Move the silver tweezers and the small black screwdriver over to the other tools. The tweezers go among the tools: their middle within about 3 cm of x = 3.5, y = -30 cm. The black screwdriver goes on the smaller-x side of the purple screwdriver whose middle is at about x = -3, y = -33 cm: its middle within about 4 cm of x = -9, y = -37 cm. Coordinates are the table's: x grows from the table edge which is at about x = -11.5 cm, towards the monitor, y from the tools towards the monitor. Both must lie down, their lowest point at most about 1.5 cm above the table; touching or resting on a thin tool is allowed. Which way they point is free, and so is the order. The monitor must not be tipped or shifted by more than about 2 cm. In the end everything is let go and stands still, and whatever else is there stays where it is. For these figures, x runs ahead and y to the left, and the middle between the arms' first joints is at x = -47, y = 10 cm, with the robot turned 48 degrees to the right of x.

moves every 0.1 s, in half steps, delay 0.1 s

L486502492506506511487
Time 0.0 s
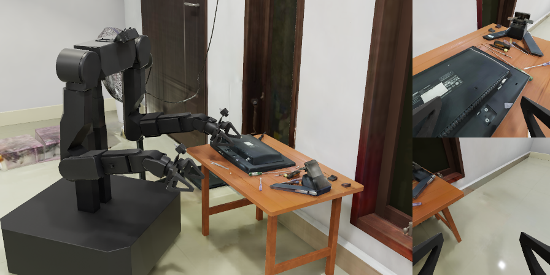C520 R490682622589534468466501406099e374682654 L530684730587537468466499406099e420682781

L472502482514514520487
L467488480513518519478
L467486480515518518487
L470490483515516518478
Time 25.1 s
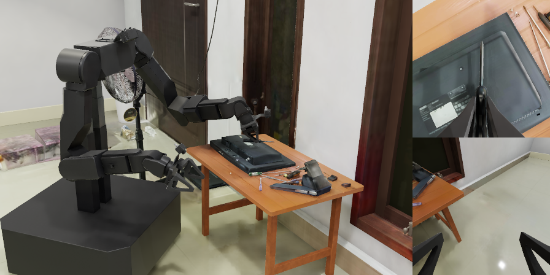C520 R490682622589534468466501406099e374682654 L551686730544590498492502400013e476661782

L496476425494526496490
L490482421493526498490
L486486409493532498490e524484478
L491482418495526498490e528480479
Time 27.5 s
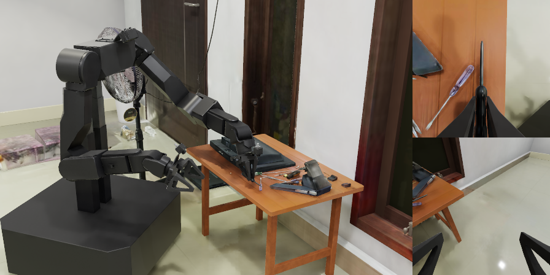C520 R490682622589534468466501406099e374682654 L538700662521589459412499452013e491648751

L505498473
L504500475
L502500476
L499498473
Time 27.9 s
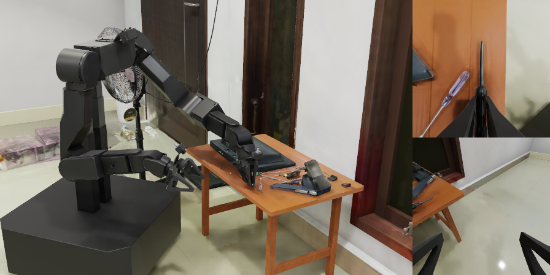C520 R490682622589534468466501406099e374682654 L538704661521589460412499452013e491648748

L501494474
L501494474
L502494476
L502490476
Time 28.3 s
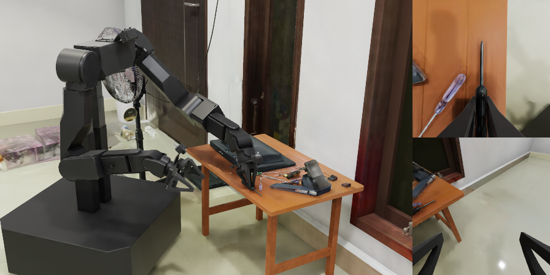C520 R490682622589534468466501406099e374682654 L539706660521589460412499452013e490647746

L501486478
L499486481
L498486482
L498486482
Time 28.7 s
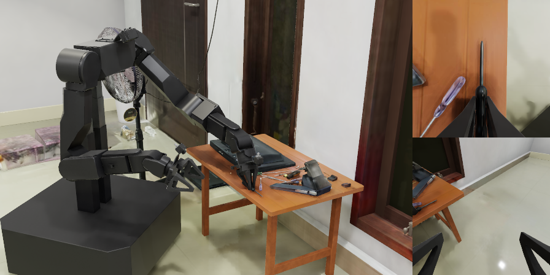C520 R490682622589534468466501406099e374682654 L539706659521589460412499452013e490647745

L498486482
L498486482
L498486482
L500486483
L502488489
L503492497
hold
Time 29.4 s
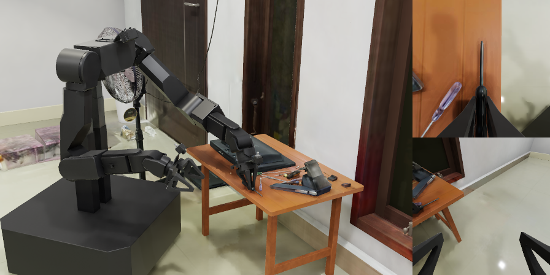C520 R490682622589534468466501406099e374682654 L539705657521589459412499453013e491647744

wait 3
L501504497
L503510497
L503516497
L502514495
L503508497500502500515
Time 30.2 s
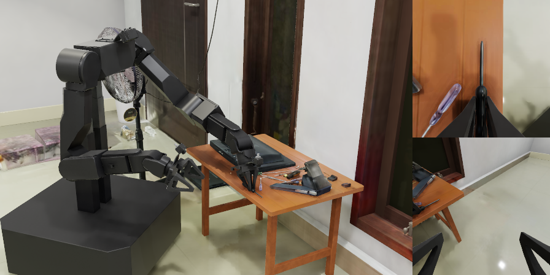C520 R490682622589534468466501406099e374682654 L539706657522588458412499453013e491646743

L500508500501502502515
L499508503501500502513
L500508506
L500508504
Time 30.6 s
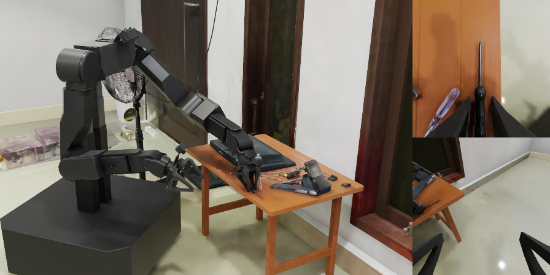C520 R490682622589534468466501406099e374682654 L539706656521588457411499454026e491646742

L500508506
L500508506
L503488509
L507470512
L508448505
L511438507
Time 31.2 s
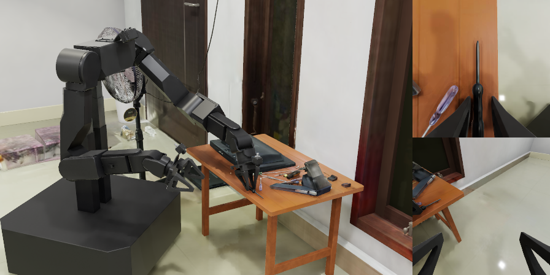C520 R490682622589534468466501406099e374682654 L538703656520589460411499455026e491646745

L500418530495496498515
L483404553495498498515
L487432539492502496509
L487484517
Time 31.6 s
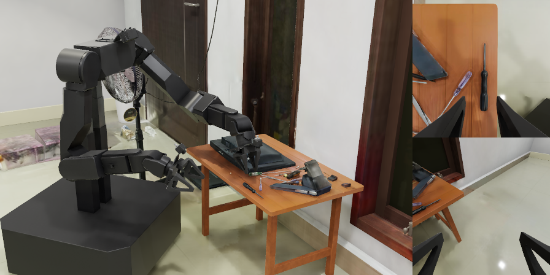C520 R490682622589534468466501406099e374682654 L538687663523588459411502454039e493646752

L491510503
L491510503
L492508503
L492506503
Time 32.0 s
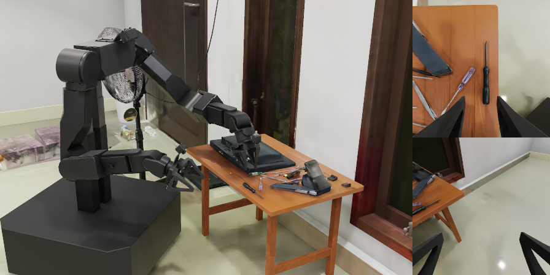C520 R490682622589534468466501406099e374682654 L538687664523588459411502454039e493646754

L492506503
L494506502
L494508502
L492508503
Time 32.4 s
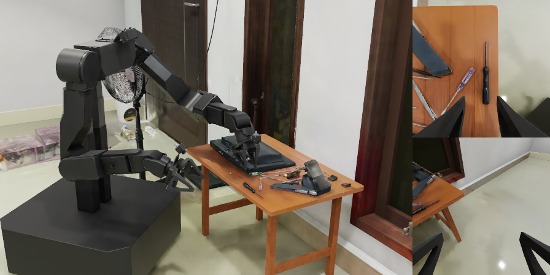C520 R490682622589534468466501406099e374682654 L538687664523588459411502454039e493646754

L495508504
L494508502
L494508502
L495508504
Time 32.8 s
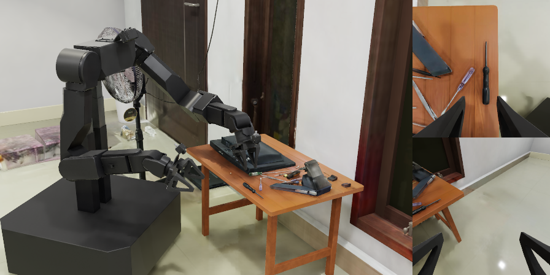C520 R490682622589534468466501406099e374682654 L538687664523588459411502454039e493646754

L493508505
L494508502
L494508502
L492508503
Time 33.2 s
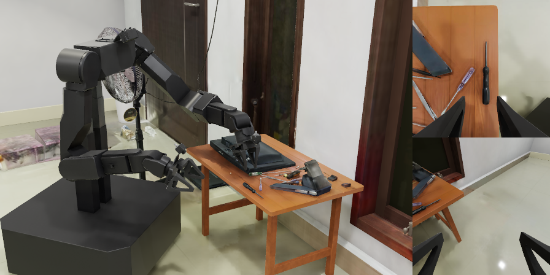C520 R490682622589534468466501406099e374682654 L538687664523588459411502454039e493646754

L493508505
L492508503
L494508502
L494508502
L493508505
L495508504
done
